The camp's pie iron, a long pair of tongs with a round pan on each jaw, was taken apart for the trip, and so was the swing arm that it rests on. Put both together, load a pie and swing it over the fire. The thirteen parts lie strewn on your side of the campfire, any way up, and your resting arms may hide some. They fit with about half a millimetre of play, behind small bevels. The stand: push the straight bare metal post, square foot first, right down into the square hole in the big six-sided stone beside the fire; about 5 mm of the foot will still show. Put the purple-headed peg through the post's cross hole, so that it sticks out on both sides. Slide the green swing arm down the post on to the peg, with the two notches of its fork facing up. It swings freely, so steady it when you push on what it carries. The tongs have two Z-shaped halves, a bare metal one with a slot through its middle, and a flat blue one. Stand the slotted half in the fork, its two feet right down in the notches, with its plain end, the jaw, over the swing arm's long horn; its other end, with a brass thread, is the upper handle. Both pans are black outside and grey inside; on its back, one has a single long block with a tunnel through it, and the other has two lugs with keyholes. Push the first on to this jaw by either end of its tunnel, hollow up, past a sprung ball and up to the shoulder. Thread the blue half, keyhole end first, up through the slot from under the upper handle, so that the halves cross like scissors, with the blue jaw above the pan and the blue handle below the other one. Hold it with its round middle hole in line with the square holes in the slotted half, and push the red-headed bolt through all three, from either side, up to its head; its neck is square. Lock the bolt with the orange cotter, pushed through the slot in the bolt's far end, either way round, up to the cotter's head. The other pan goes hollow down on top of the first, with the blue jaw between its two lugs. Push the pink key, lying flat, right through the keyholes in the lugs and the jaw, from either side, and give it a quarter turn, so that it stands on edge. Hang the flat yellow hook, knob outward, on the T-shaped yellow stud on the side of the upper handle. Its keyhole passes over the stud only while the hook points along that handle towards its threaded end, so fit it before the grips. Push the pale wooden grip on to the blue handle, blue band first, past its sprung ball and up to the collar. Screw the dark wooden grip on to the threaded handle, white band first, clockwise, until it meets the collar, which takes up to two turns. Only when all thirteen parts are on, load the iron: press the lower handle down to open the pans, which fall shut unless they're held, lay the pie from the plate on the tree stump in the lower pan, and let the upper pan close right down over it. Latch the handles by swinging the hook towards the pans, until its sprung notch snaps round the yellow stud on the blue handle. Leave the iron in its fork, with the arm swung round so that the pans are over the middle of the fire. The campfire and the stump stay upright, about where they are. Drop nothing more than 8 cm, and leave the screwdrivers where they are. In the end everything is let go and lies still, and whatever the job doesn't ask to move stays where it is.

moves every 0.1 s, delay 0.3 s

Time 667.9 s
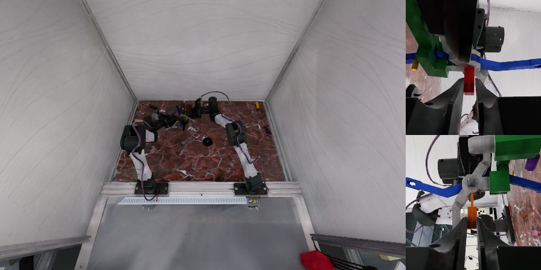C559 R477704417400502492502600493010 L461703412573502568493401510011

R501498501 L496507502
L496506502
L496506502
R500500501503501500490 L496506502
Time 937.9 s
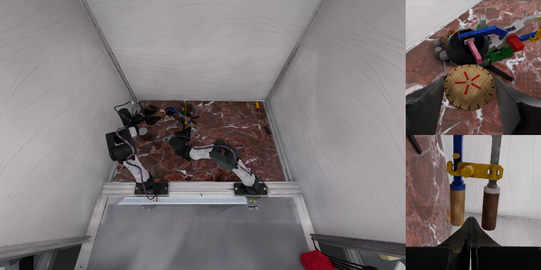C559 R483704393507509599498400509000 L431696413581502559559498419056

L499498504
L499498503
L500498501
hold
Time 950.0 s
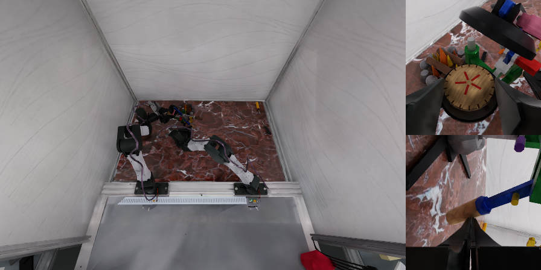C559 R482729411506529596505404528000 L451700420583499556556504417062

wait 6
L496496496
L492493491499502500500
L487490488501502500500
L482486485503502501500
L476486481503501501500
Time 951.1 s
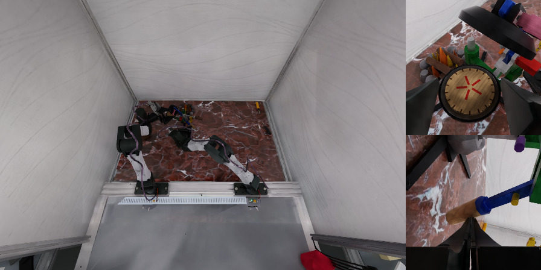C559 R482729411506529596505404528000 L451700420583499556556504417070

L474485478503501501500
L474484476503502501500
L476482477504503501500
L480481479505503502500
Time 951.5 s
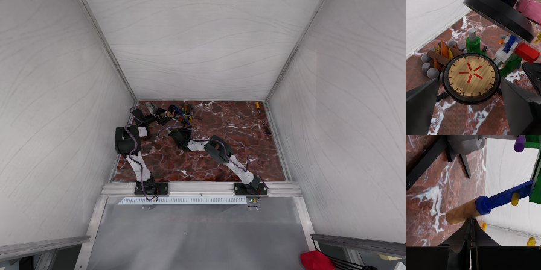C559 R482729411506529596504404528000 L446701417582499557557503418070

L488482484505504502500
L491483485505504502500
L492484487505503502500
L490485487505502502500
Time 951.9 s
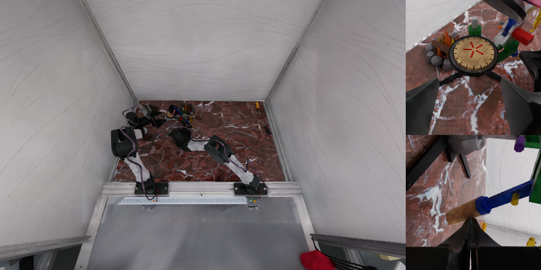C559 R482729411506529596504404528000 L438701412582499557557502418070

L490485487504502502500
L494486491504502501500
L498489495503501501500
L501492498
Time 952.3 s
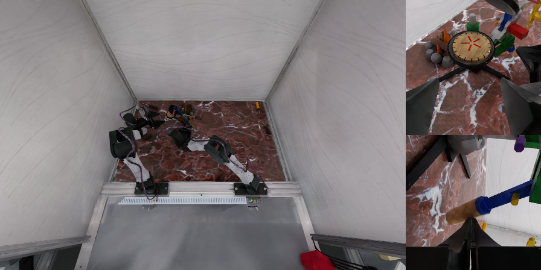C559 R482729411506529596504404528000 L436701410583499556556502417070

L501494498
L501494498
L502494498
L502494498
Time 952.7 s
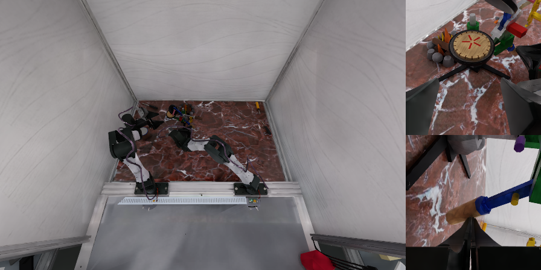C559 R482728411506529596504404528000 L435700409583499556556503417070

L501494498
L501494498
L501494498
L501494498
L501494498
L501495498
L501495498
L501498499
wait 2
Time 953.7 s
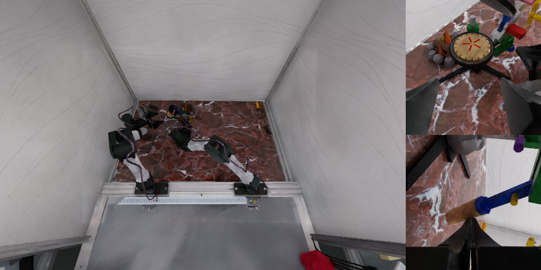C559 R482728411506529596505404528000 L435699409583498556556504417070

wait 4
R505499498
R510497497499499499500
R514494496
R518491496
R519484497
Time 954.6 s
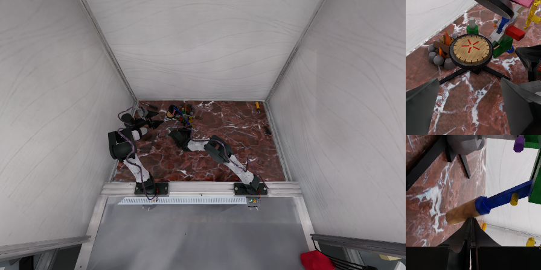C559 R482728411506528596505404528000 L435698409583498556556505417070

R519475500
R519468500
R518467498
R518469496500500500500
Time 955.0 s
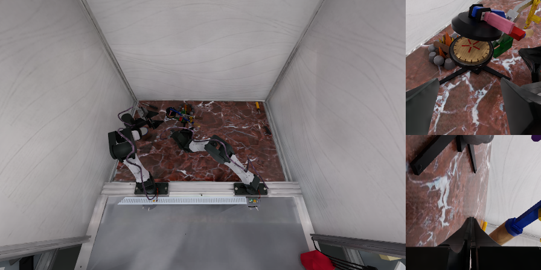C559 R486731410506530595502405530000 L435698409583498556556505417070

R519473494499500497500
R519476494498500497500
R519478494498500496500
R518479494498500496500
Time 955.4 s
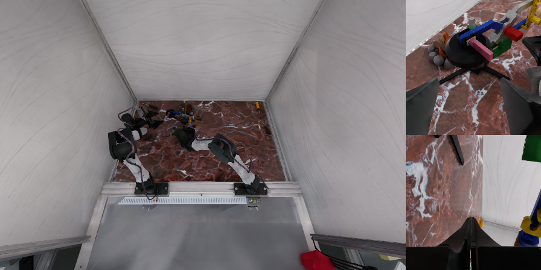C559 R490724410506529595504404529000 L435698409583498556556505417070

R516480495498499497500
R515481495498499497500
R515482495498499497500
R514483495498500497500
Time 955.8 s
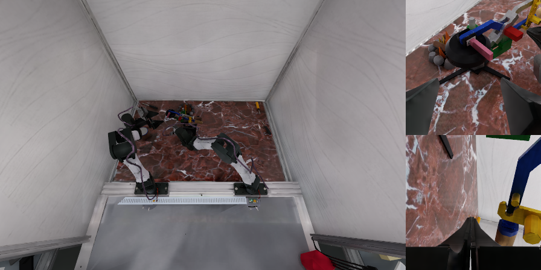C559 R492719409506529596504404529000 L435698409583498556556505417070

R513485495498500496500
R512487495498500496500
R512487495498500496500
R509480497499500499500
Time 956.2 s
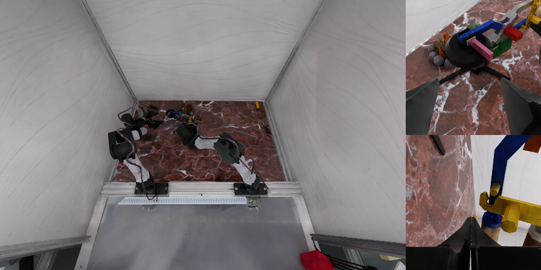C559 R494715409506529596504404529000 L435698409583498556556505417070

R506472500500500501500
R505471500
R505472500
R507476490502501502500
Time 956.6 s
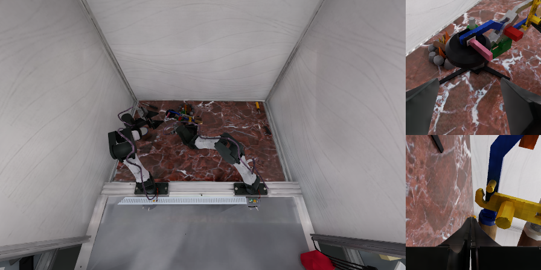C559 R494714409506530595502405530000 L435698409583498556556505417070

R509480481502502502500
R509478475502503502500
R510478471502503501500
R508477469502503500500
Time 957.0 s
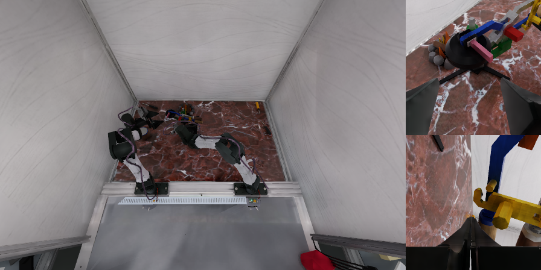C559 R494713408506531595501405531000 L435698409583498556556505417070

R509479470502503500500
R511483474502503499500
R513489477501503498500
R513493482500503497500
